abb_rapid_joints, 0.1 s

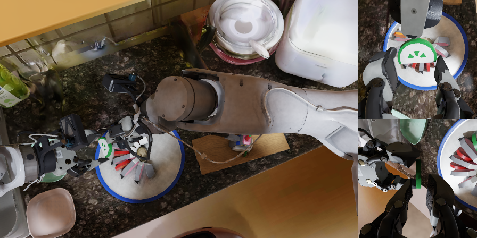R joints 1 -61 4 -93 55 40 29, 447 82 195, 15 70 -70, 5 -71 -70, 20. L joints -42 -57 71 -91 18 -36 32, 442 123 167, 6 -79 -61, -100 -5 -4, 49. Camera 238 -5 812, 31 -12 -94, -35 -94 0
T_ROB_R: MoveAbsJ [0.5,-61.4,4.4,-92.8,55.0,40.0,28.9], vmax, fine, tool0;
T_ROB_R: g_MoveTo 20.5;
T_ROB_L: MoveAbsJ [-41.7,-57.4,71.4,-91.1,18.4,-36.2,32.0], vmax, fine, tool0;
T_ROB_L: g_MoveTo 49.2;

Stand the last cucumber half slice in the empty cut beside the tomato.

T_ROB_R: MoveAbsJ [0.5,-62.2,4.0,-92.3,55.1,39.7,28.2], vmax, fine, tool0;
T_ROB_R: g_MoveTo 20.9;
T_ROB_L: MoveAbsJ [-41.7,-57.5,71.2,-91.1,18.4,-36.3,32.1], vmax, fine, tool0;
T_ROB_L: g_MoveTo 6.6;
